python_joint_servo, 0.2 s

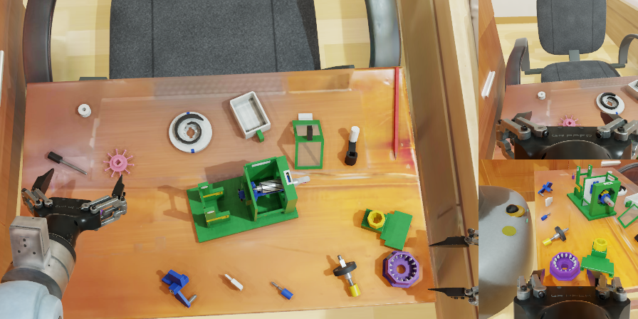R joints -76 39 22 72 14 30 -68, 248 -312 56, 11 79 -61, 99 -14 -1, 66. L joints 88 -81 -31 -114 -6 30 6, 408 210 131, 79 -13 -60, -15 -99 2, 104. Camera 102 -2 1099, 31 -2 -95, -5 -100 0
right.servo_j([-1.320, 0.676, 0.379, 1.254, 0.250, 0.518, -1.185])
right.gripper.move(0.066)
left.servo_j([1.529, -1.406, -0.541, -1.994, -0.111, 0.519, 0.103])
left.gripper.move(0.104)

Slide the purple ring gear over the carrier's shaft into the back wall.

right.servo_j([-1.293, 0.716, 0.352, 1.247, 0.203, 0.505, -1.161])
